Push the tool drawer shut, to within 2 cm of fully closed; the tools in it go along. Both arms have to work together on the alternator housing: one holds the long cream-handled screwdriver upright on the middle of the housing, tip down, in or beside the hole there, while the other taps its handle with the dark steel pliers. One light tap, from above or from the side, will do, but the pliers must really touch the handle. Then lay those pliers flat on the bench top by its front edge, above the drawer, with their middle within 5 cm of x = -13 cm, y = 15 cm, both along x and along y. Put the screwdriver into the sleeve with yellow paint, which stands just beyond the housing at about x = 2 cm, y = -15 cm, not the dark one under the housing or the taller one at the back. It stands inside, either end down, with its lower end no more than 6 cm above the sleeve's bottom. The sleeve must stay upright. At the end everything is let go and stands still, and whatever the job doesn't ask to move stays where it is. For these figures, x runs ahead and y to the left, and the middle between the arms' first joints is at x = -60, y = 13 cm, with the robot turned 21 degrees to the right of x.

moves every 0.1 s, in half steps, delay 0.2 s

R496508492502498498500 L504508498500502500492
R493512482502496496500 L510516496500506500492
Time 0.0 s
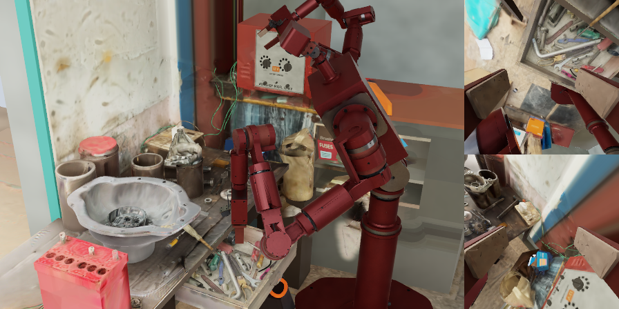C527 R530661811422562500473465590074e622652860 L504736586501600498502502600074e528718549

R491516478502496496500 L512520493500508500500e524488459
R491516480502496496500 L512520493500506498500e526480449
R491514480502494496500 L512520491500506498500
R491514478502494496500 L510520494502508500500
R491516478502496494500 L510520496502506500500
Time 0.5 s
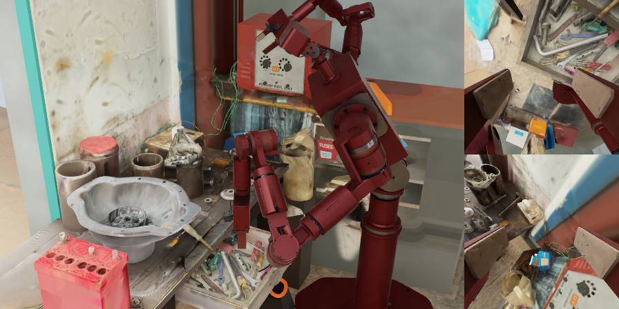C527 R528666807424565499469465588074e621649859 L507740584501600498506502600067e532717543

R495510488 L508512498e515486475
R495508488502496498495 L508512498500504500491e515484473
R491512482502494498495 L510516494500506500492
R491516478502496496500 L512520493500508498500
R491516478502496494500 L512522493500508498500
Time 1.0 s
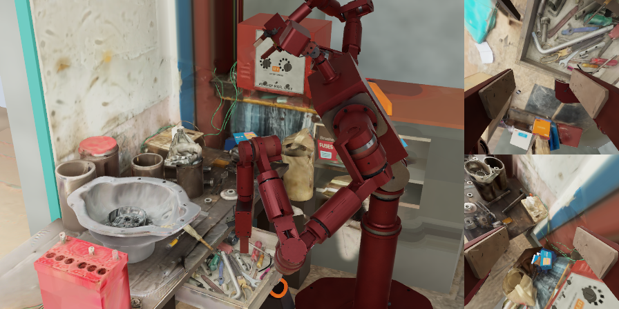C527 R526670803427569497464465587072e620644858 L509744583501600498511501599061e537717538

R491514480504494494500 L512522495500506500500
R491516480502494496500 L512520495500506500500
R491516478502496496500e497468484 L512520493502506500500
R491512480502496496500e499466482 L510518496502506500500
R491512482502496496500 L510518496500506498491
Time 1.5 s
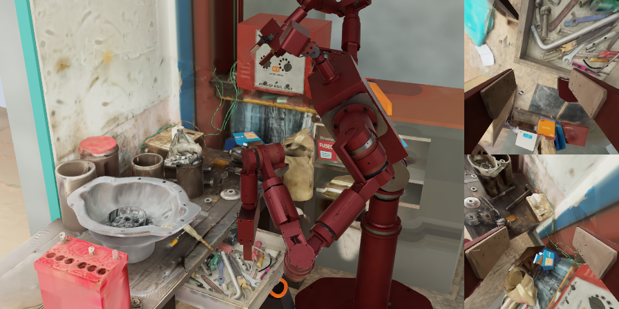C527 R523675798431572496458466584071e616638856 L512749581502600498517502599060e541719536

R491514480502494496500 L512520493500506498491
R491516480504494496500 L512520493500508500500
R491516478504496496500 L512520493500508500500
R491516478502496494500 L512520493500506500500
R489516481502494494500 L512522493500506498500
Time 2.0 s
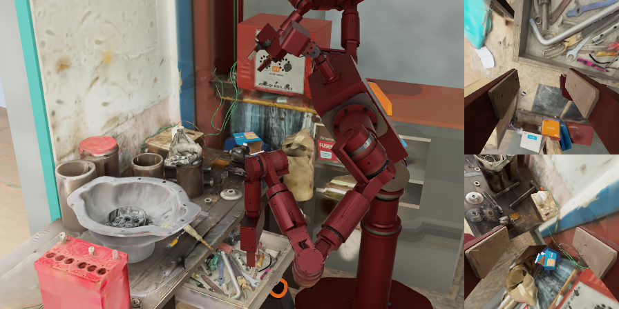C527 R521680793435576495453466582071e613631852 L514754579502600498522501597051e547721533

R489516479502494496500 L512522495502506498500e522518499
R491512480502496496500e487472481 L512518495502506500500e520518501
R491512482502496496493e487470479 L512518495500506500491
R491514480502496496493 L512520495500506500491
R491516478502494494500 L512522495500508500500
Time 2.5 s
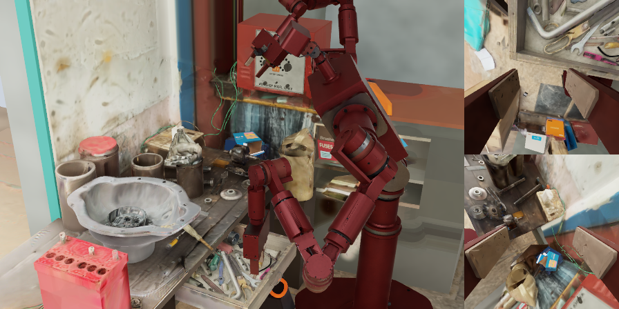C527 R519684788439579493448467579069e608624848 L517759577502600498527501596048e552724532

R491516478504494494500 L512522493500508498500
R491516478502494496500 L512520493500506498500
R489516479502494496500 L510520496502506500500e524514499
R489516481502496494500 L510522496502506500500e524516501
R491512482502496496500 L512520495500506500500
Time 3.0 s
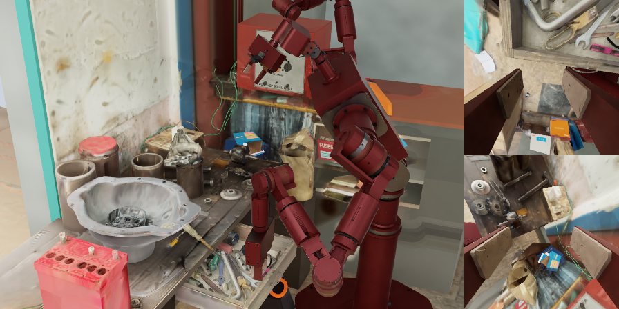C527 R517690784445583493443468576065e601618844 L520764576503600498533501594043e558725530

R491514480502496496500 L510518496500506500494
R491514478502494496500e475478475 L508520498500506500494
R491516478504494494500 L508522498
R489516479504496494500 L508522496502506500500
R489516479502496494500 L510522496502506500500
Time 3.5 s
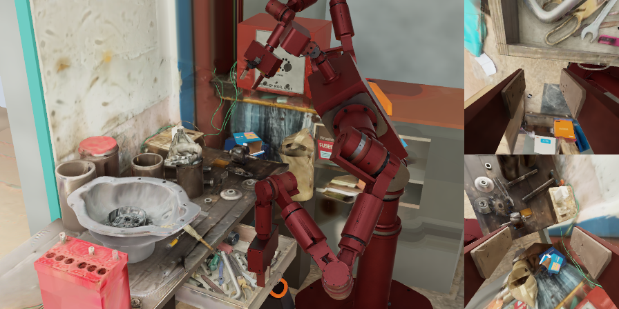C527 R514694779449586492438470572065e594613839 L522769574502600498537501593038e563728529

R489516479502494496500 L510522496500506500500e522514503
R491516478502494496500 L508522498500506500500e520516507
R491512480502496496500 L508520500
R491512480502496496493 L504520500502504500500
R491516478502494494493 L502522500
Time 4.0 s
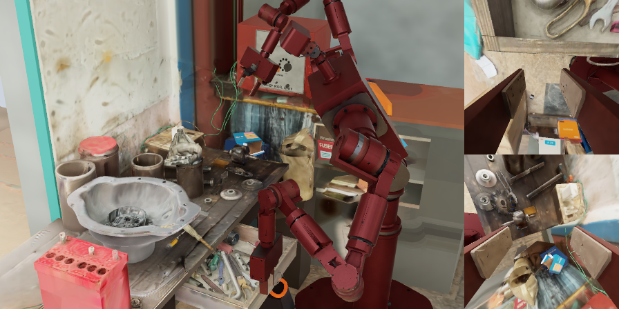C527 R512700774455589493434472570065e585610834 L524774573502600498542501591038e569729528

R489516479502494494500 L500522500500504502500
R489516479502494496500 L500522502
R491516478502494496500 L502524502e516514507
R491516478502496494500 L500524502502504500500e518516509
R489516477502496494500 L500524502
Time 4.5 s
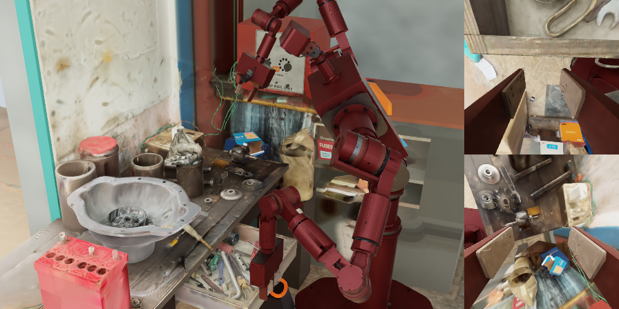C527 R510704770460591493429474566060e576609829 L524780573501600498544501590038e572730528

R491514478502494496500 L500520502502502502500
R491514480502494496500 L494510506
R491514480502496494500 L490504508
R491516478502496494500 L484502509502502502500
R491516476502494496500e473498473 L484502509
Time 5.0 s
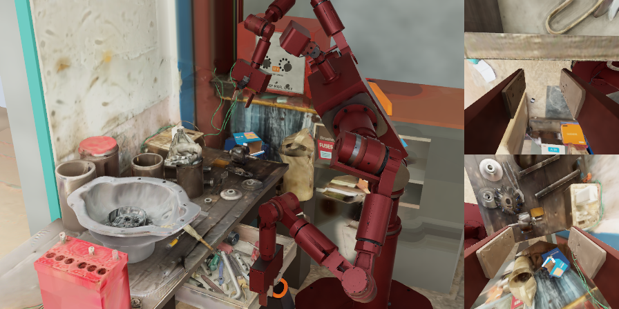C527 R507709765465593493425476562060e567609824 L523784573500600499545500589038e575733530

R491516476502494496500 L484502509e493516516
R489516479502496494500 L486502511500500502500e495518518
R489516479502496494500 L485502513
R491514480502496496500 L486502509502502502500
R491514480502494496493 L484500509502502504500
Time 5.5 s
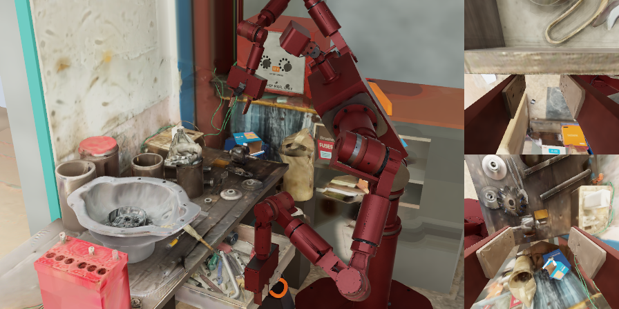C527 R505714760470595493422479559060e559610818 L520784575500600499545501589037e572735533

R491514478502494494493 L481500511
R491516476502496494500 L479500513502500504500
R491516476502496494500 L479500513504500506500
R491516476502494494500 L481502511e497512514
R491516478500494496500 L481502513502502504500e493514516
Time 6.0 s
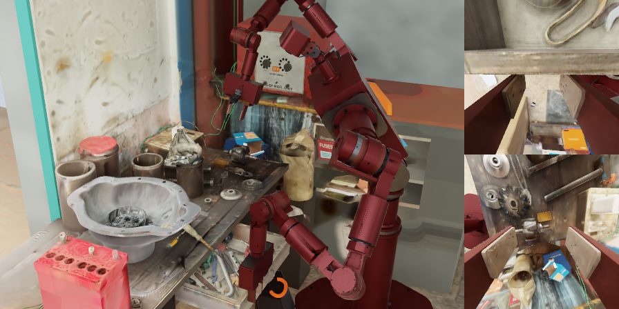C527 R502719756476597495418482555054e551613813 L515785577497600501545501589037e569736535

R491516478500496496500 L479500515
R491514480502496496500 L481500511502500504500
R491514478502494496500 L481500511502500506500
R491514476502494494500 L481500513502502506500
R489516477502496494500 L477500513504500504500
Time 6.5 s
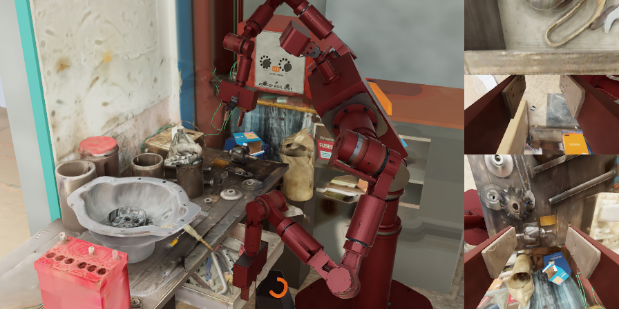C527 R500724751480598495415485551054e544616809 L510785580494600502546501589037e567738538

R489516477502496494500 L477500513504500504500
R491516476502496494500 L477500513502502506500
R491516476502496496500 L479500513
R491516478500494496500 L479500513502500504500e493510516
R491512480500494496500 L481500511504500504500e497512516
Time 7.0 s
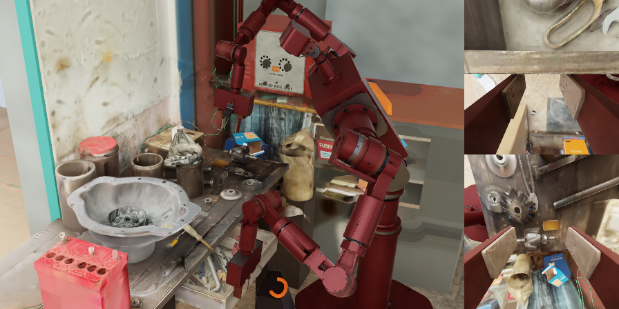C527 R497728746486599497413489547054e537621803 L505785583490599504546501589037e565739540

R491512478502496496493 L481500513504500506500
R491516476502496494493 L479500513
R491518478502496494500 L479500513502500504500
R491516478502496496500 L477498513502500506500
R491516476500496496500 L477500513502502506500
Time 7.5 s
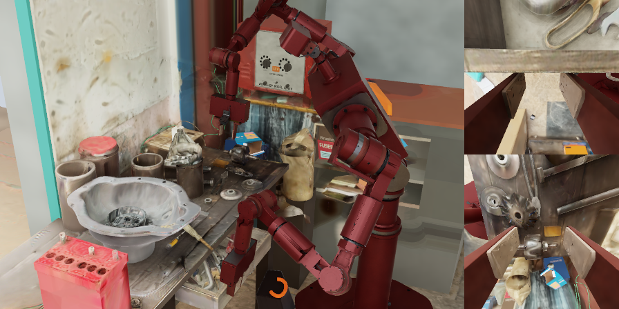C527 R495733742491600498410493543049e531626798 L500785585487599506545500589037e563741543

R491516476500496494500 L479500513
R491516478502496494500 L479500513502500504500
R493514478 L481500511502500506500
R493516480500496498500 L481498511502502506500
R493518480 L479500511502502504500
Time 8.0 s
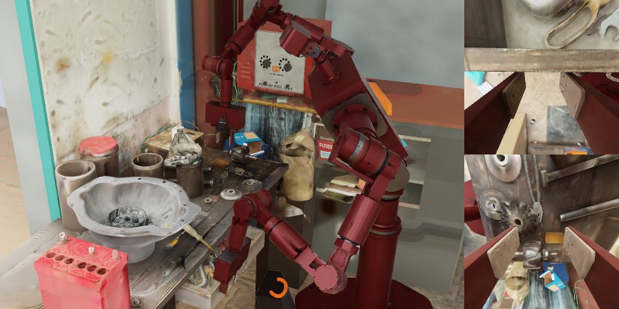C527 R493738737496600500409497540049e526632792 L494785588483598508545501589037e560741545

R493518478500498498500 L477500513504500504500
R493518478500498498500 L477498513504500506500
R495520480502498498500 L479500513
R495518480500498498500 L479500513502500504500
R493518480500498498500 L479498511502500506500
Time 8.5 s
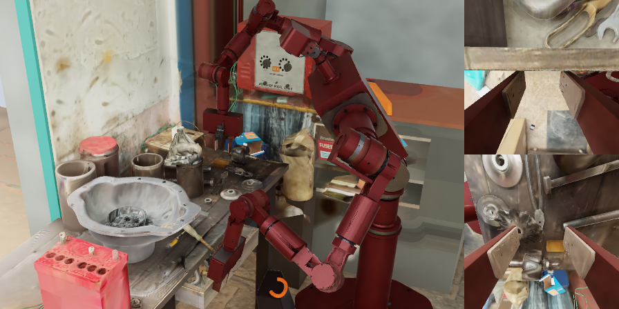C527 R491744733499600500408498538049e523637788 L489785591480597510545500589037e559742546

R493516482 L483498511
R497508488 L488500509
R498508490 L488500507502502504500
R495510488500498500500 L486500507
R497510486 L486500509
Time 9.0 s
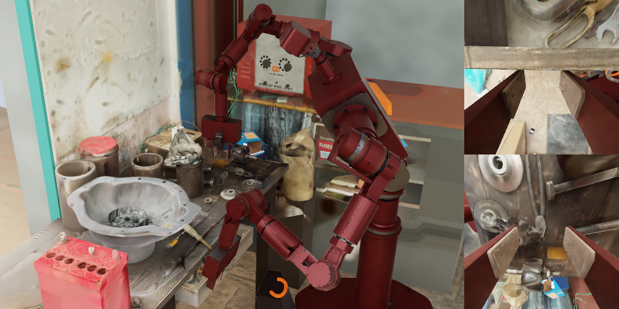C527 R490748729500600501407500537049e521642784 L485785593477597511545500589037e557742548

R497510486e492520498 L486500509502500504500
R497508488e492520502 L486498507
R498508490 L490500506
R498506490 L490500506
R498504490 L490498506502502504500
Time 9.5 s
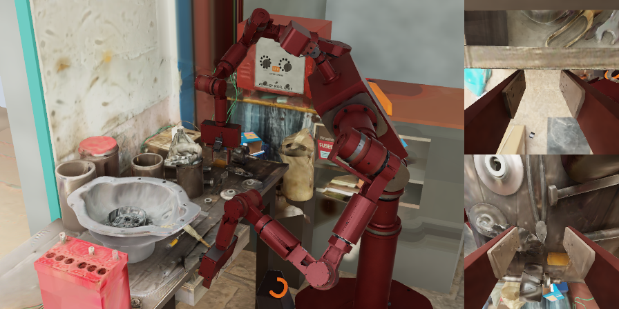C527 R490752727500600502407499536049e519646782 L482785594475596512545500589037e556742549

R498504492 L492498506
R498504492 L494500504
R498502492 L494500504
R498502492 L492500504
R498502492e496512504 L494500504
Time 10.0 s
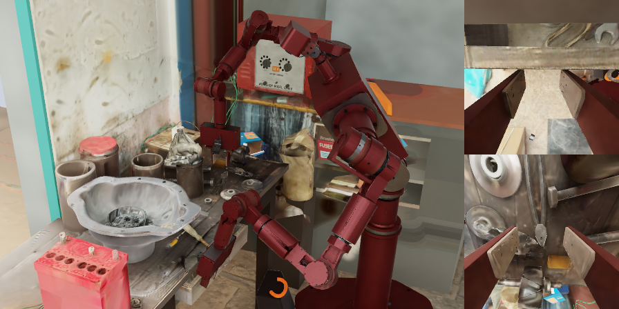C527 R489753726500600502407500536049e518648781 L480785595474596513546500589037e555742550

R498500492e496514506 L494500504
R498500492 L494500504500500502500
R498500494 L494498504
R498500494 L496498504
R498500494 L496500502502502502500
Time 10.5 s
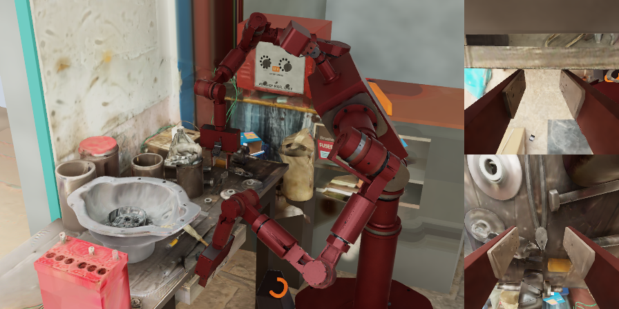C527 R489755725500600502407499536049e518650781 L479785596474596513545500589037e554742550

R498502494 L494500502
R498500494 L494500504
R498500494 L496500504
R498500492 L496500504
R498500494e496512504 L494498504500500504500
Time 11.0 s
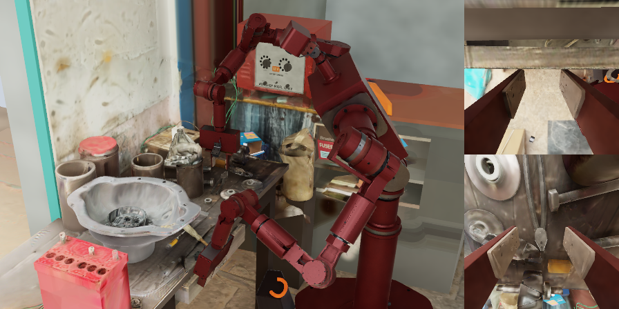C527 R489756725500600502407500536049e517651781 L478785596473595514546500589037e554742551

R498500494e496512506 L494498502
R500498494
R500496496
R498496496
R498496496
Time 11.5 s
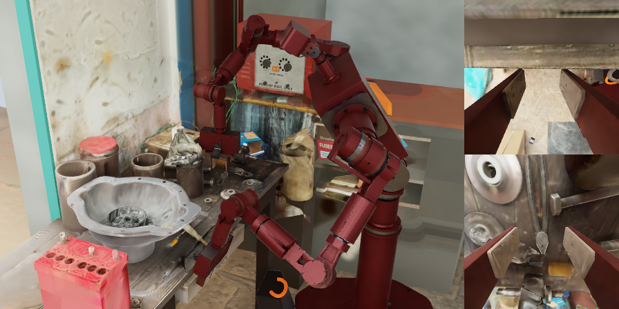C527 R489757724500600502407500536049e517653781 L477785597472595514545501589037e554742551

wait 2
L518470507496504508500
L537440512493506518500
L545426512491508522500
L547422510489508523500
L530428531491506520500
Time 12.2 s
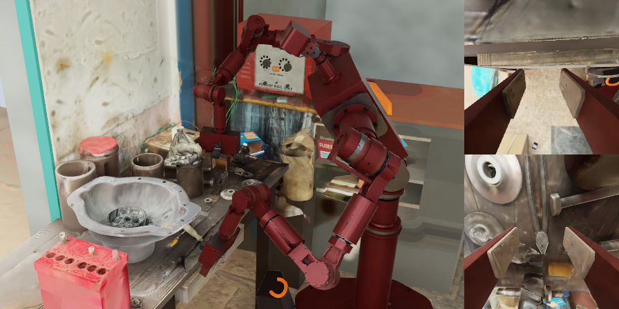C527 R489757724500600502407500536049e517653781 L481776599463592512548507588037e556742550

L514438551493506518500
L500464544494504510500
L491488530e480512539
L489496525e486514539
L489498527
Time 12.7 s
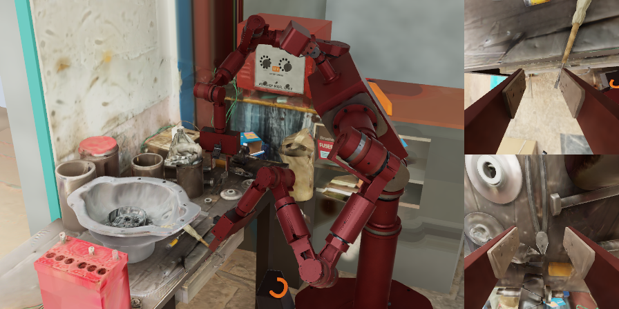C527 R489757724500600502407500536049e517653781 L486762608451587508550520584037e552743554

L489498527
L489498527
L489498523
L489498523
L489498525e492508534
